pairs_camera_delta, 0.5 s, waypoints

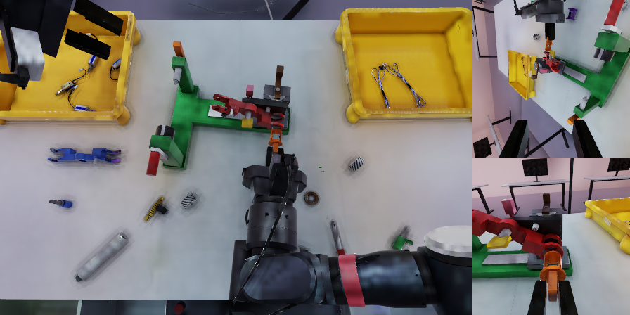R 80 -11 540, 10 -86 50, 99 12 1, 9. L -180 -169 370, 76 22 61, -65 32 69, 43. Camera 602, 0 -29 -96

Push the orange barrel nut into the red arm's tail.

R: position x=-1 y=-6 z=+3 rotation rx=-0.5 ry=+0.4 rz=-0.6 grip=-5 | L: position x=+0 y=+0 z=+1 rotation rx=+0.0 ry=-0.5 rz=-0.2 grip=+1
